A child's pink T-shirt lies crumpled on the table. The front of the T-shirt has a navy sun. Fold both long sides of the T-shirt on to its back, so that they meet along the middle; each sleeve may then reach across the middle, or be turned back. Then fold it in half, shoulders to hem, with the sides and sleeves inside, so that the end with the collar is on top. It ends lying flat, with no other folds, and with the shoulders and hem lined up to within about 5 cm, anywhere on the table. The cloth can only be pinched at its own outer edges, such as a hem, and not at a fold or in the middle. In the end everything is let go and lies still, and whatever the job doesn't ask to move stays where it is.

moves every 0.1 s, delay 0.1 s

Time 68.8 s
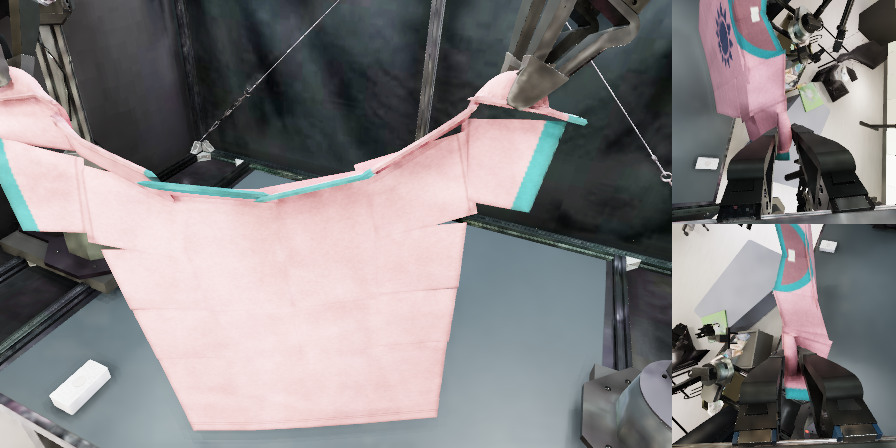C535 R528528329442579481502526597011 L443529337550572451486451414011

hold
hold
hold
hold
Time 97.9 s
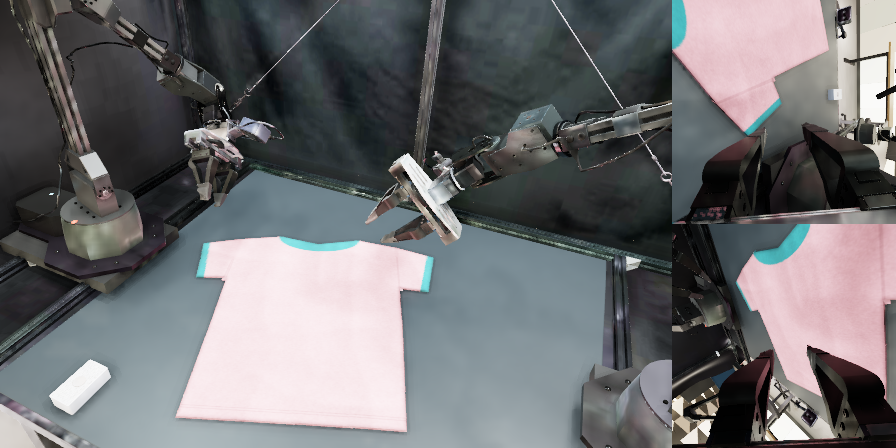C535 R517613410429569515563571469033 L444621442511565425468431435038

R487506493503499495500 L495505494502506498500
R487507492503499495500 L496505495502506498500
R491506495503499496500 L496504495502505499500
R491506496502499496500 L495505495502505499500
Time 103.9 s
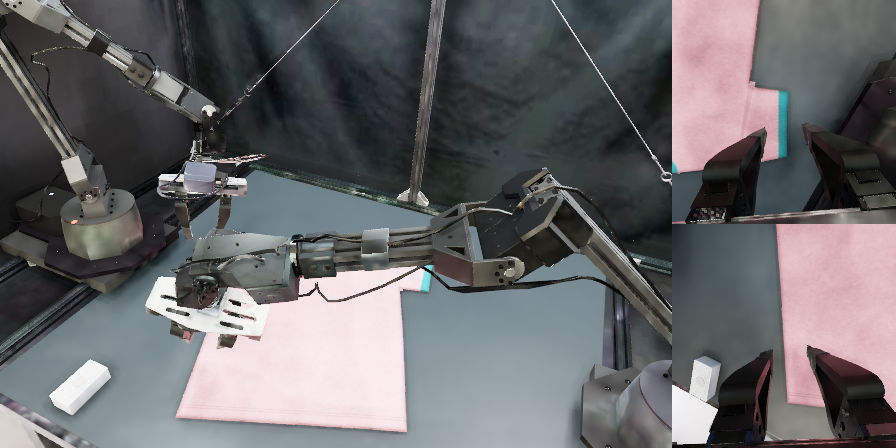C535 R454635370478591534596527492033 L442633428495591459402488484038

R495495501 L495505499
R495495501 L495505499501502501500
R495495502502499500500 L494505499
R496496501 L496504499501502500500
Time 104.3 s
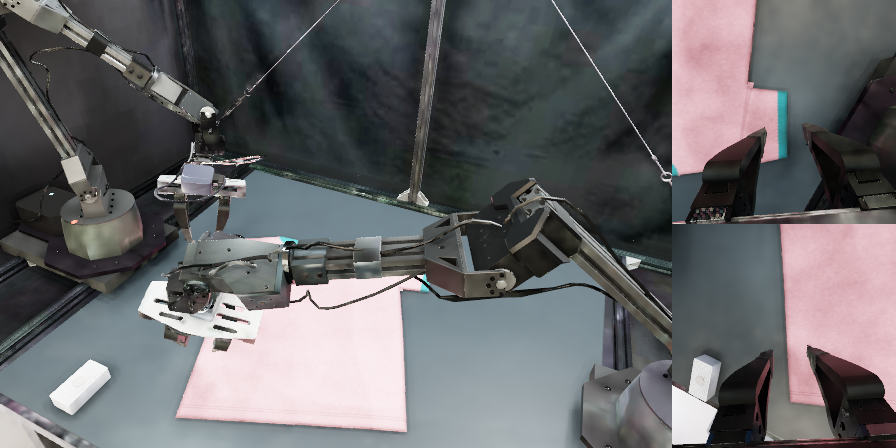C535 R452636370479591535596525492033 L441633428495591460402488485038

R496495500502499499500 L497503499
R496494500503499499500 L499502499
R495494500 L499501499501502500500
R496495501 L499502499
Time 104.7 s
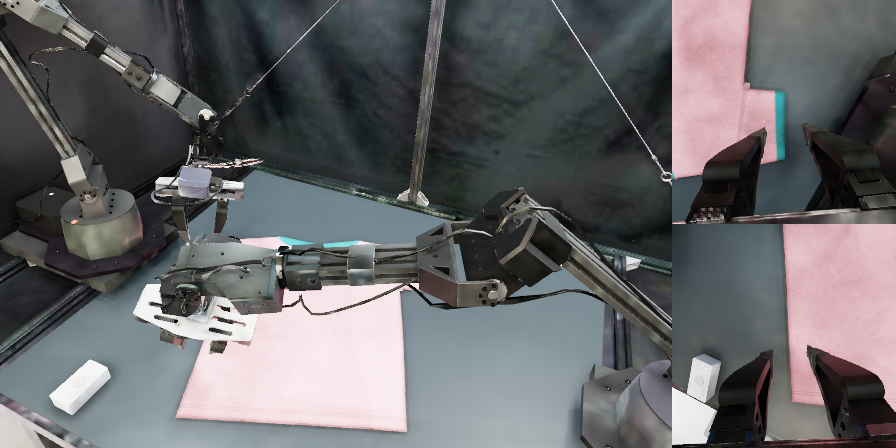C535 R451636369480591535597524492033 L441634428495592460402488487038

R496495501 L500501499501502499500
R496495502502499500500
R495495502502499499500 L500501499
R495493501 L499501500501502499500
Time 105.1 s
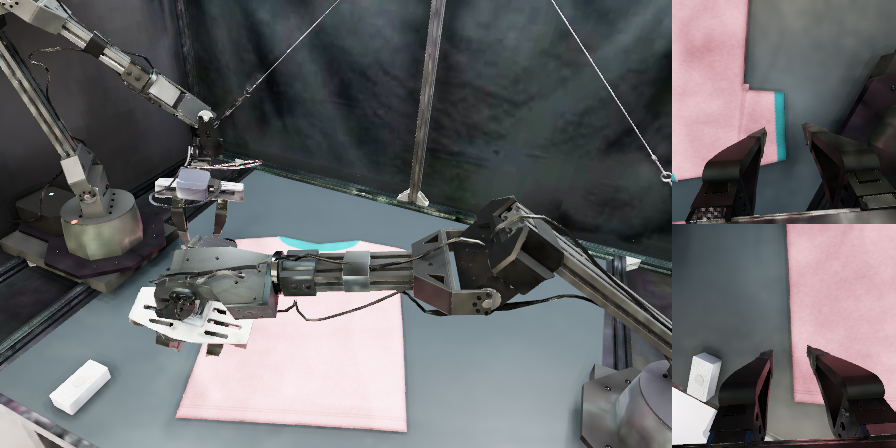C535 R450637368481591536597523493033 L440634427494592461401489488038

R497493501
R498493501
R499494502
R499494502
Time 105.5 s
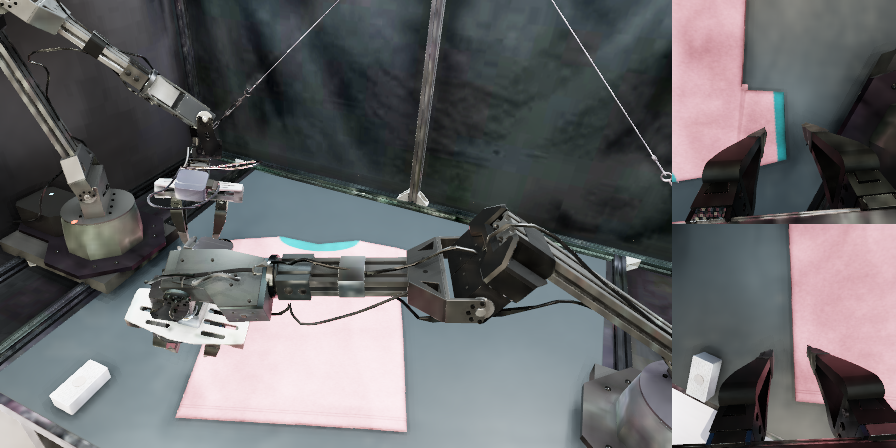C535 R450637368482591536597522493033 L440635427494592462401490490038

R499493502
R499494503
R499494502
R499495501
R499495501
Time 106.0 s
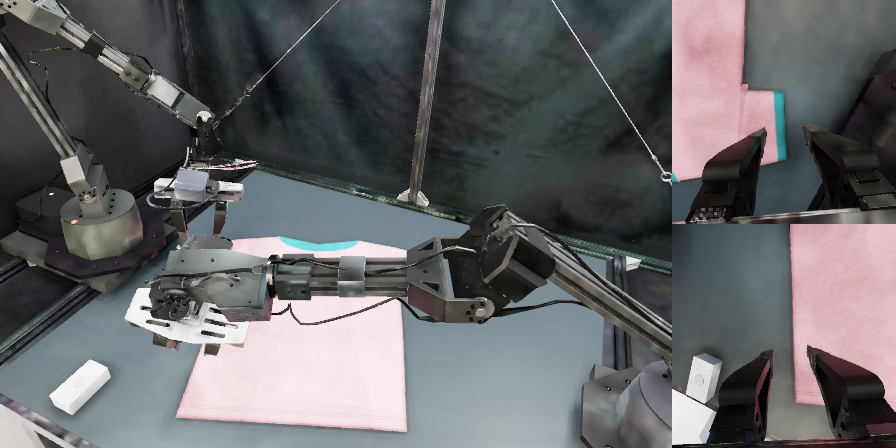C535 R450637368482591537597522494033 L440635427495592462401490490038

R499495500
R499495500
R499496500
R499496500
R499496500
R500497500
R499498500
hold
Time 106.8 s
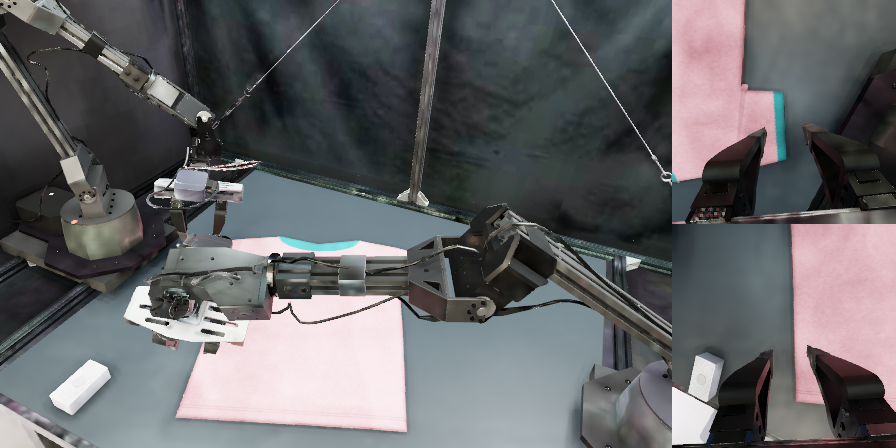C535 R450636368481591537597523494033 L440635427495592462401490490038

hold
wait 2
R504501500 L499500499500501500500
R507503502 L497501498500503500500
R509504502501501500500 L497503497499503500500
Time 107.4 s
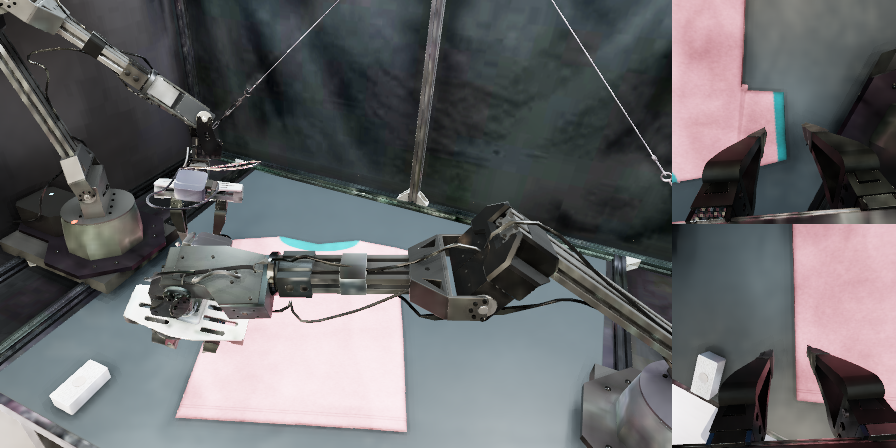C535 R450635368480591537597523495033 L440635427494592462401490491038

R507507503 L497504497
R504510504 L499507498
R503513503 L499510498
R503516503 L499511498
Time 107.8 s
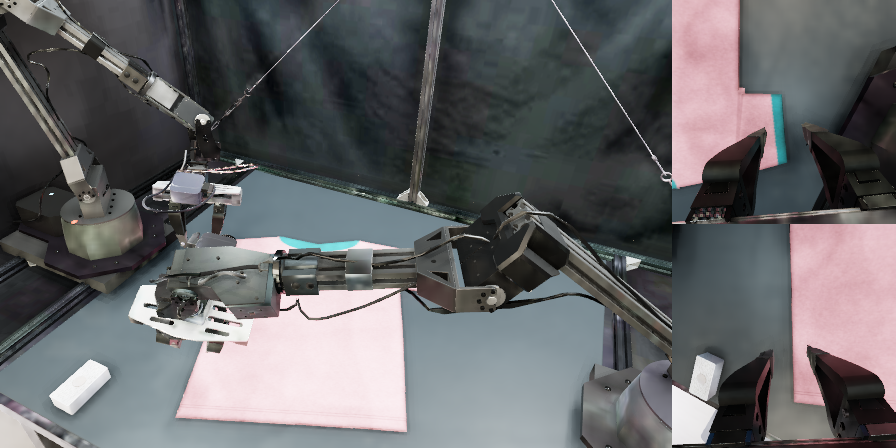C535 R450635369479590538597525495033 L440636427494592462401491493038

R504519503 L499511497
R505521504 L498511497
R506523505499501497500 L498511497
R506525505499501497500 L498511497
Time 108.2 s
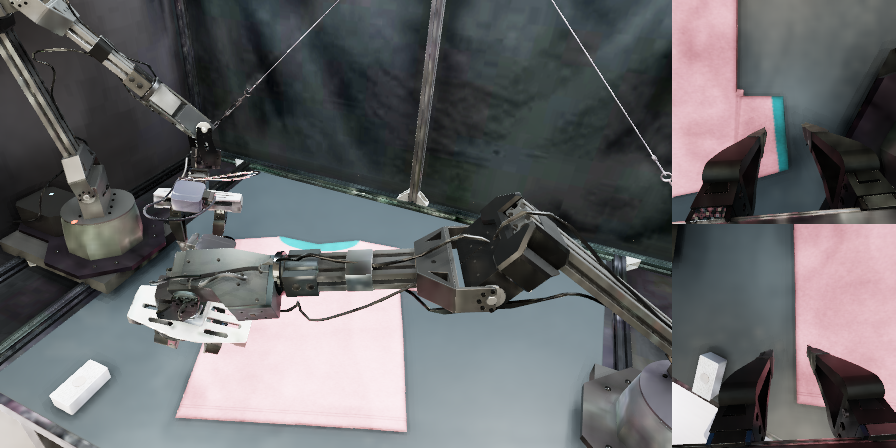C535 R449636369477590538596526495033 L440639426494592462401491493038

R507528506499502496500 L498510498
R507528507499502496500 L498509498
R507528507499502496500 L498509497
R505525507499502497500 L498510497
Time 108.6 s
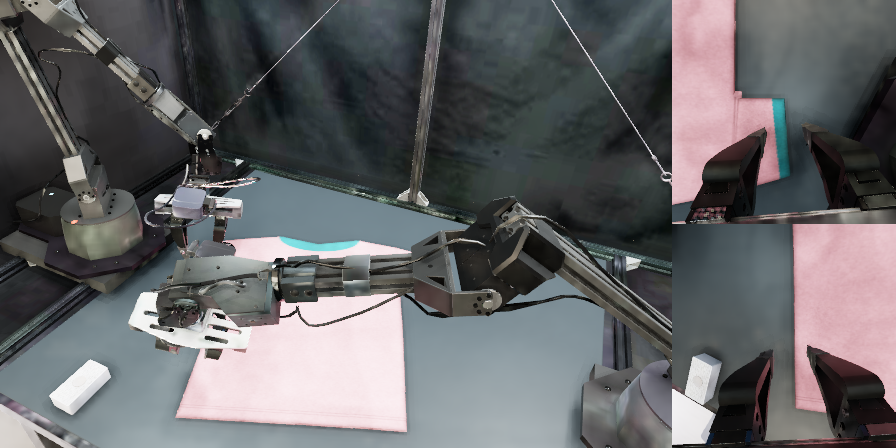C535 R449639369478590538597525496033 L440642425495592462401491493038

R504524507 L498510497
R504524506 L497510497
R504523507 L498508498
R504523508 L498506500
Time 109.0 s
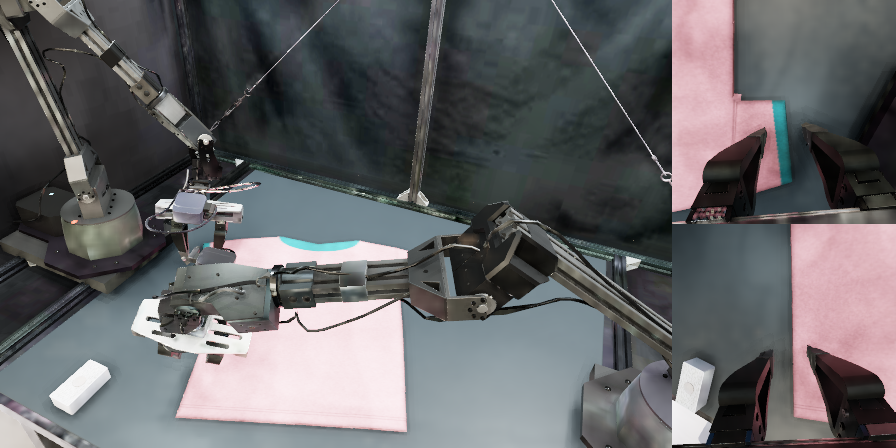C535 R449642370478590538597525495033 L440644425495592462401492493037

R505523507 L497504501
R504521507500502498491 L497501502500500502487
R504520506500502498491 L497499503500500503487
R505519505499502498495 L496499503500500503492
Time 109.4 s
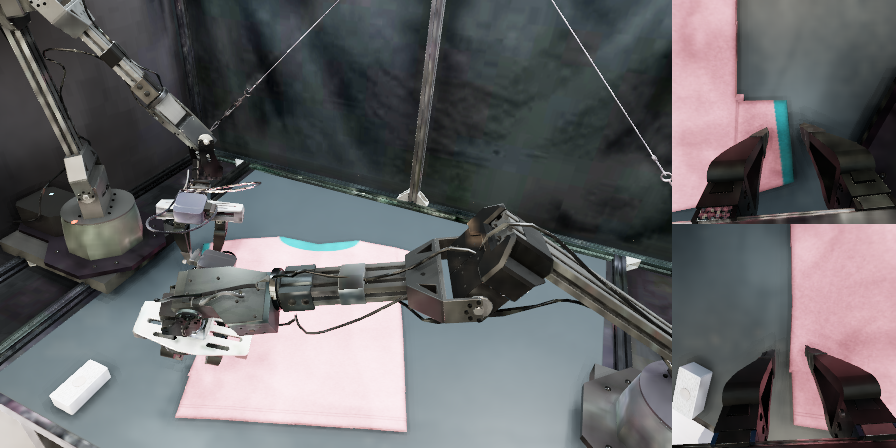C535 R449644371478590538597525495027 L440644425495592462401492494029

R505518505 L497500502
R506519504499501497500 L499500502
R506519504499502497500 L500500502
R506519504499502497500 L500500502
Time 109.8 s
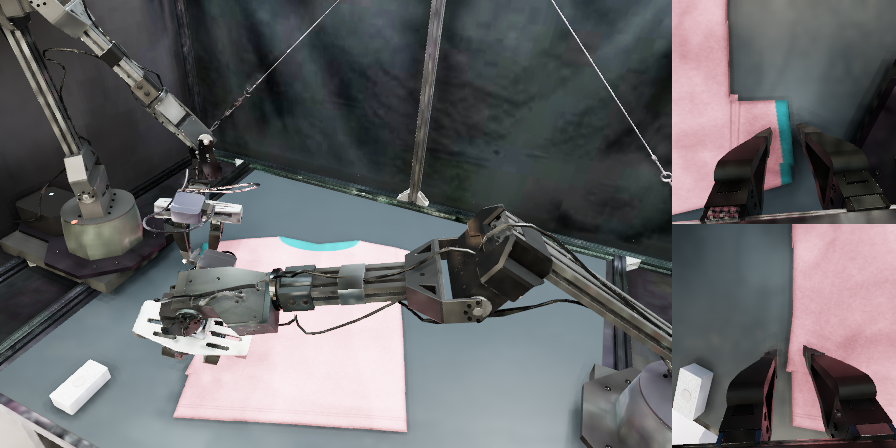C535 R449644371478590539597526495025 L439644425493592462401491495025

R506518503499501497494 L501502502500498501494
R506518502499501497494 L501504501500498500494
R506518501499501497500 L501503501
R506518502 L500502500
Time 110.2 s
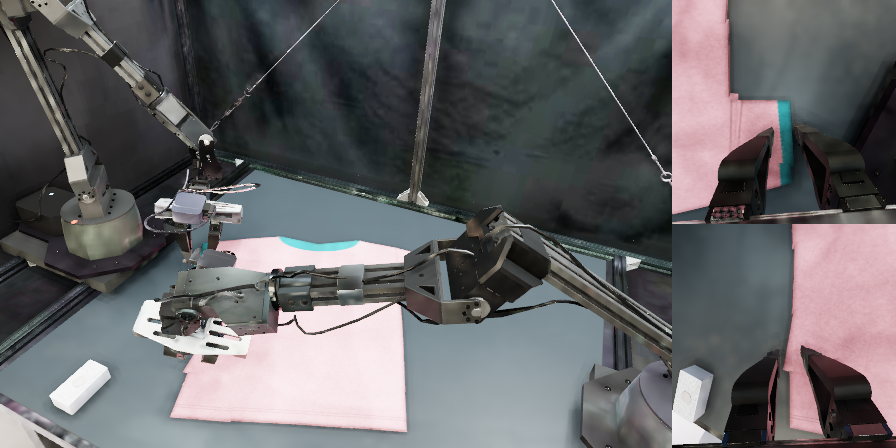C535 R449644371478590539597526495020 L439644425493592461401490494021

R506517502 L500502500
R506518501499501497500 L500502500
R506517501 L499502500501499501494
R507518502499501497500 L499502500501499501494
R506518501499501497500 L499502500500500500495
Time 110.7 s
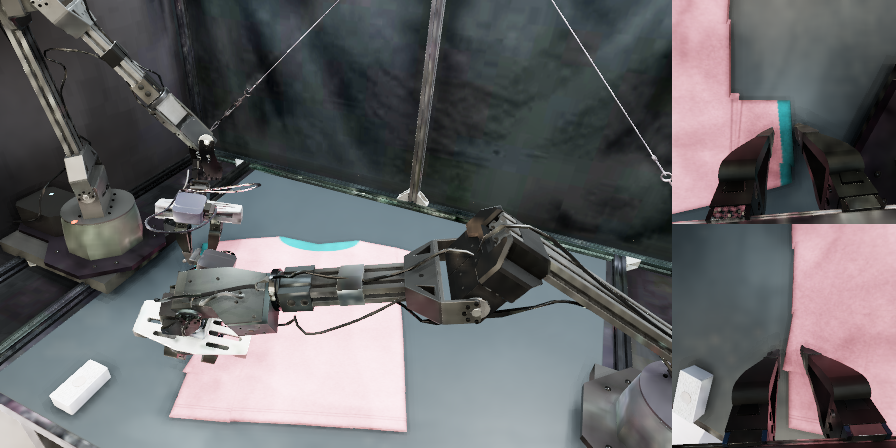C535 R449644371478590539597526495019 L439644425493592461401490493020

R506517501499501497500 L500502501500501500506
R506517501499501497500 L499502500
R506517501499501497500 L500502500
R507518502499501497481 L500501501500500500490
R506517501499501497481 L500500501
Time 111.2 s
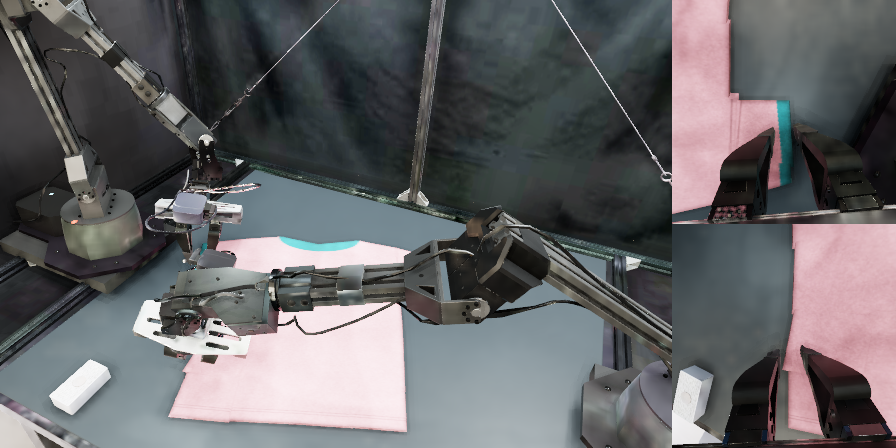C535 R448644371478589539596526495016 L439644425493592461401490493018

R507517501499501497488 L500500501500500500484
R507516502499501497489 L502500502501500499488
R507516501499501497489 L502500501501500499489
R507516501499501497490 L501501501500500500489
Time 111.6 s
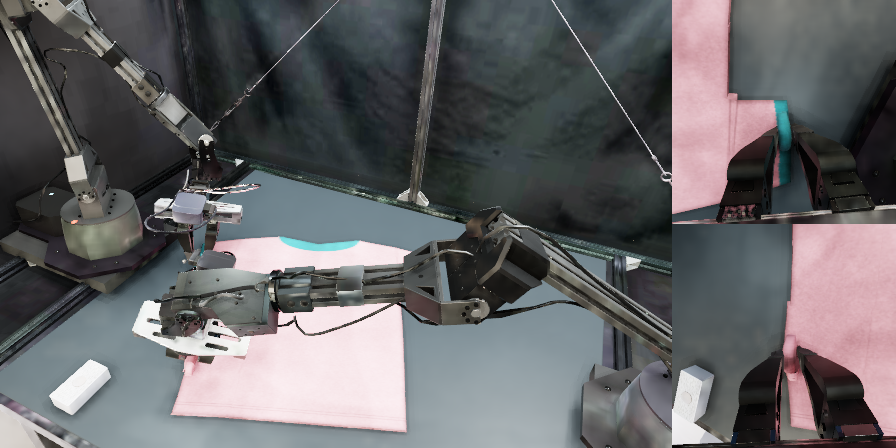C535 R448645371478589539596526495012 L439644425493592462401489494011

R507515500499501497490 L501500501500500500489
R507515501499501497490
R508516501499501497490 L501501501
R507516501499501497490 L501501500
R507515500499500497490 L500502500
R500500500500500500490 L500500500
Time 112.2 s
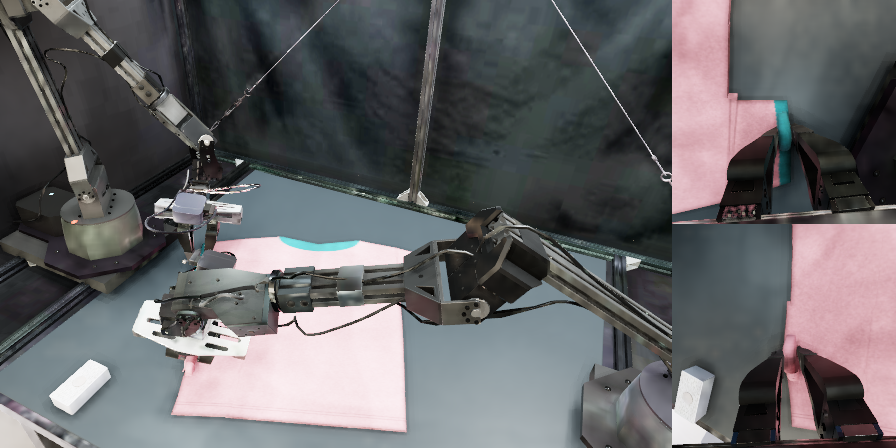C535 R448645371477589539596527495012 L439644425492592462401489494011

R500500500
R501502501
R501502500
R501502501
R502502501
R502502502
R502502502
R502502501
R502503500
R501502500
R502502501
R501502500
R505488499 L505478500502500503490
R509475497499501500490 L511455500504500505490
R510465496499501503490 L515443499505503506490
R508456497500501507490 L516442498505504507490
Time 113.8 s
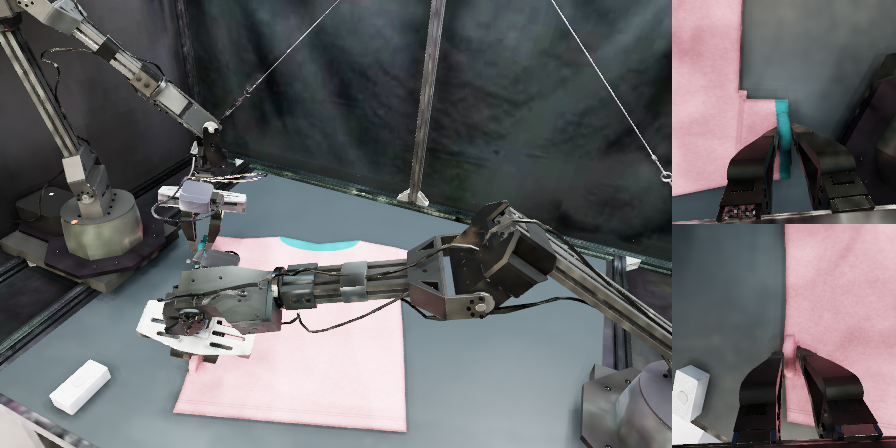C535 R451643371479590538597525494012 L441636426489593464402485491011

R508453498501501510490 L522445498504504507490
R510455498501500510490 L527447497504504507490
R508464498501499508490 L524462496503503505490
R505473498501499506490 L517476497502503503490
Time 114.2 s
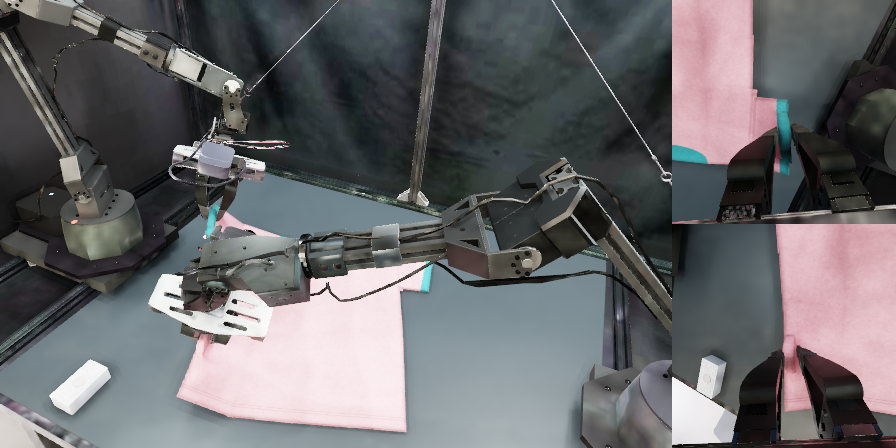C535 R455632370473588538594532493012 L449618426479593469403476493011

R503480498501500504490 L514485497501502502490
R503482498501500504490 L513486497501502502490
R502481498501499505490 L513486496501502502490
R502481498501499505490 L513486496501502502490
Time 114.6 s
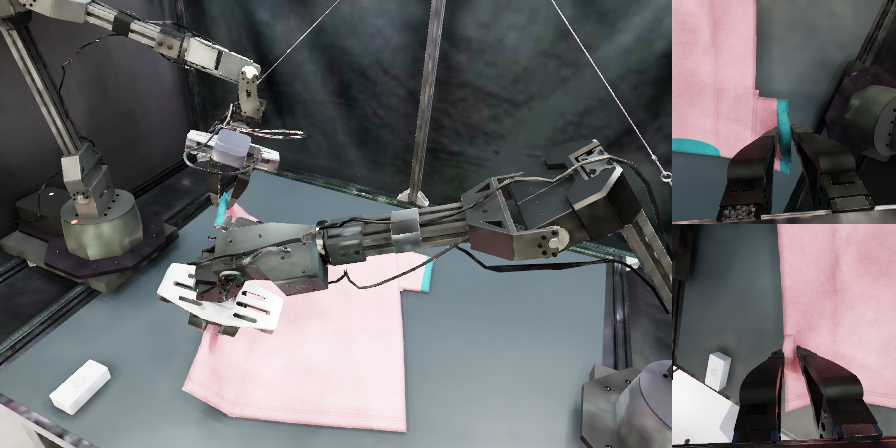C535 R458628370470587539593535493011 L454612425476593471404473494011

R502481498501499504490 L513487496
R503482498501500504490 L513487496500502501490
R504483498501500504490 L514488496500502502490
R504482498501499505490 L515488496501502502490
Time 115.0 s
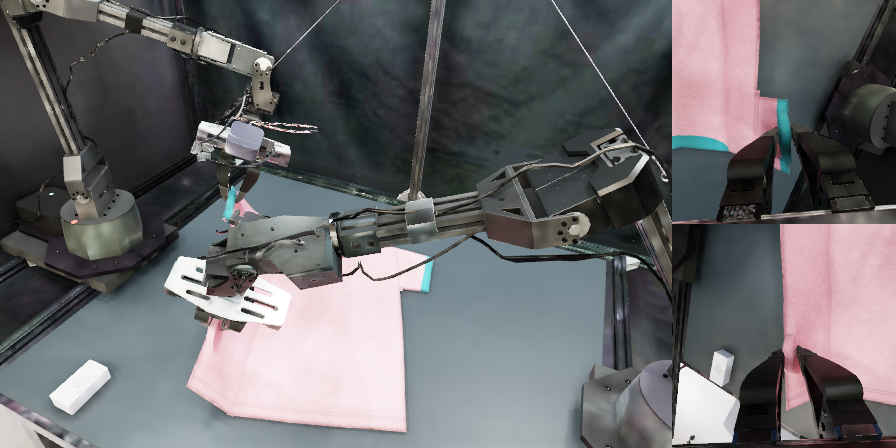C535 R460626370468586539592538493011 L458609425473592472405470495011

R504482498501499505490 L515488496501502502490
R504483498501499504490 L515488496
R505484498501500504490 L515488496501502501490
R504485498501499504490 L514488495501503501490
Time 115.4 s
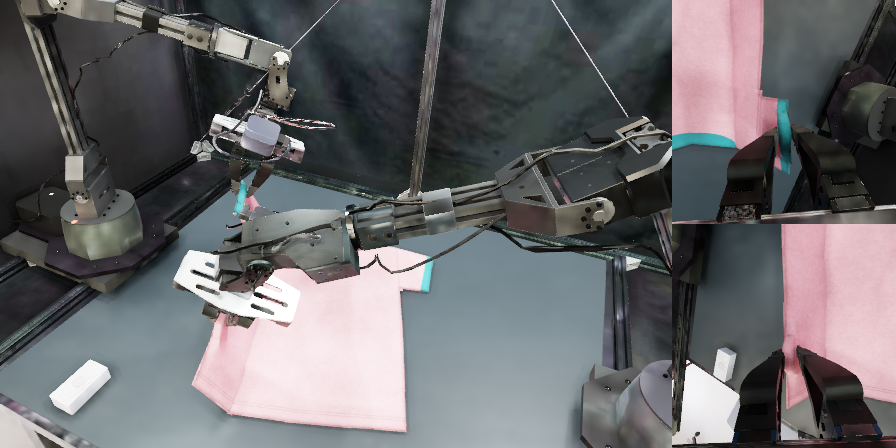C535 R462623370465585539591540493011 L463606425469592474406467495011

R504486498501499504490 L515490495500503501490
R505487498501499504490 L516492495500502501490
R506487498501500504490 L517492496500502501490
R506486498501500504490 L517492495500502501490
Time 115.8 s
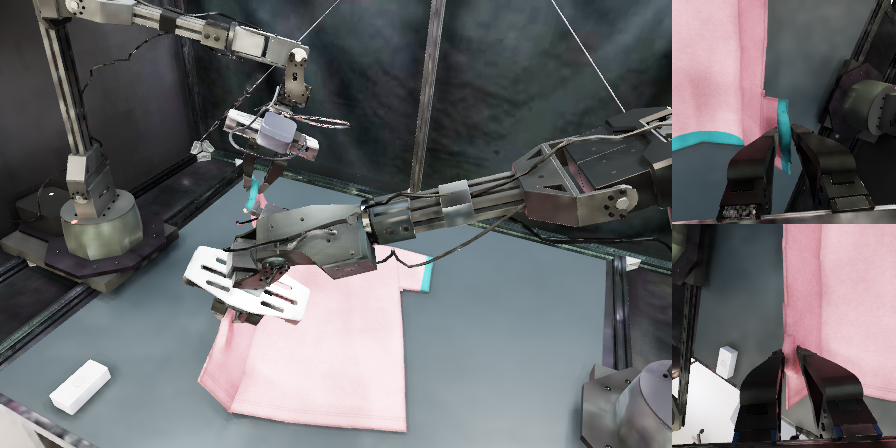C535 R465621370463584539590543493011 L468604425466591475407464496011

R506487498501499503490 L517492494500502501490
R506488498501499504490 L517492495501502501490
R505488498500499504490 L515493494501503501490
R506491498500499503490 L515496494500503501490
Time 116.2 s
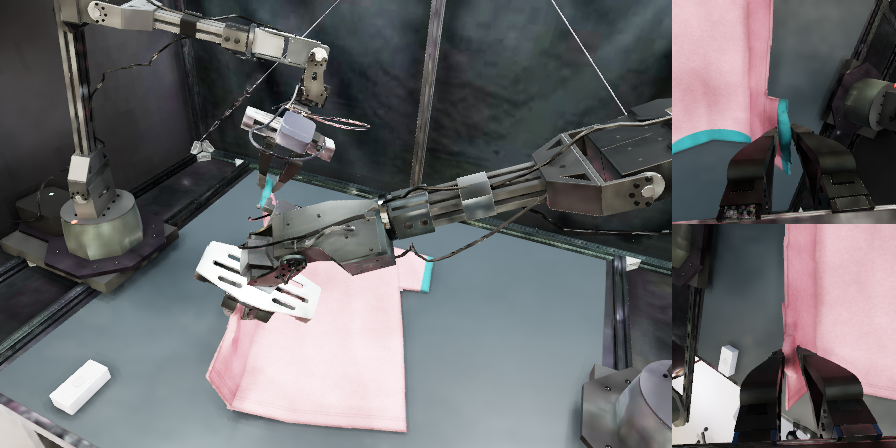C535 R468619369461583540589545493011 L474603424463590476408462497011

R507492499501500503490 L516498495
R508493499501500504490 L516500495500502501490
R508493499501499504490 L516500495
R507493498501499503490 L516500494500502501490
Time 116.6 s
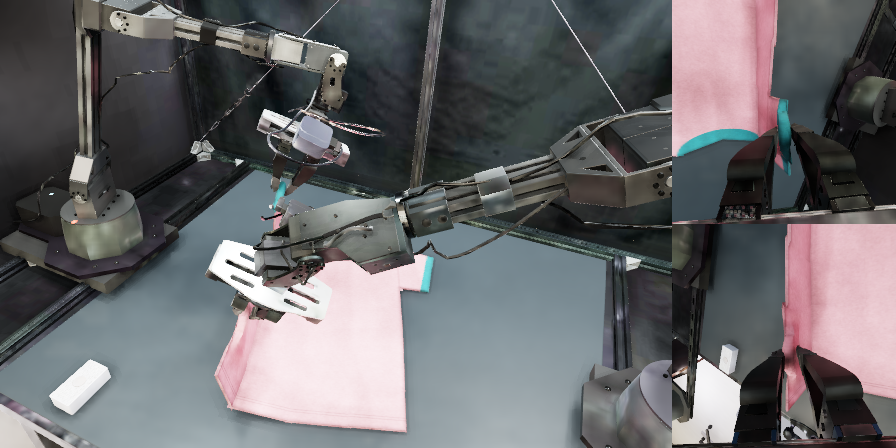C535 R471618369459582540588548493011 L479604424460589477409459498011

R507493500501499503490 L516499494500503501490
R507494500501500503490 L514498494500503501490
R506495499501499503490 L513500494
R507498500501500503490 L513502494500503500490
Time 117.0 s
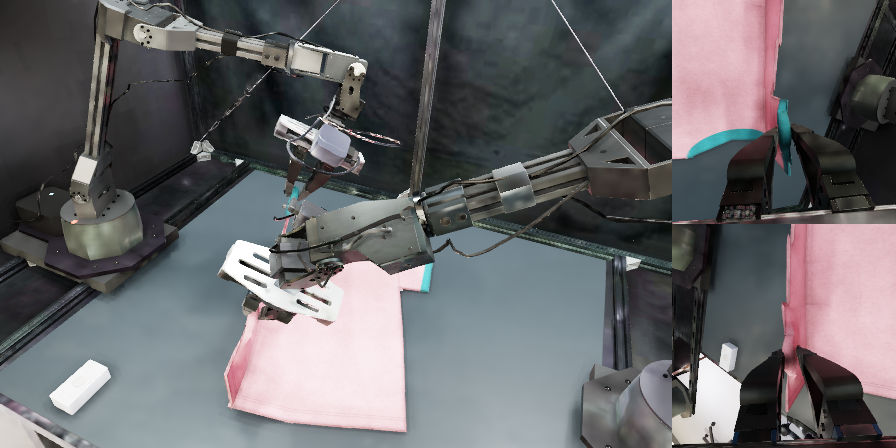C535 R474618369457581540587550493011 L485606424457588478410456499011

R507499500501500503490 L514503494
R507499500501499503490 L513503494500503501490
R506499499501499503490 L513503494500503501490
R507499500500499503490 L513503494499503501490
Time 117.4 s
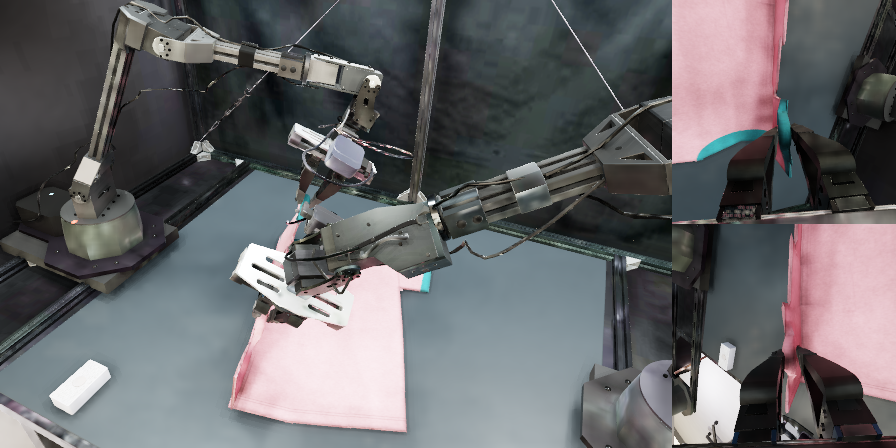C535 R477619368455580540585552493011 L489610423454586479412453500011

R506499500500499503490 L512502494
R505500501501500503490 L511503494499503499490
R505503501501500503490 L510504494499503500490
R504504500501500503490 L510505494499503500490
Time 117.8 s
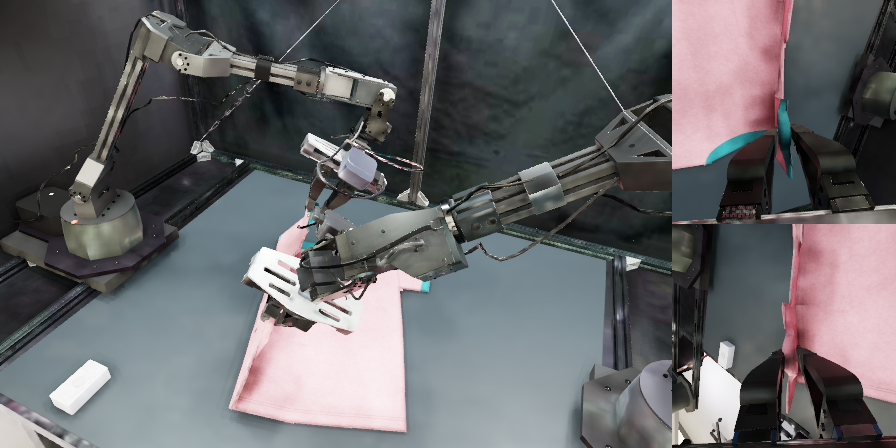C535 R479620368452578540584554493011 L493614423452585479413451501011

R505505501 L509506494499503500490
R505504501501499502490 L510505494499503500490
R504504500 L510504494499503500490
R504504500501499502490 L509502494499504500490
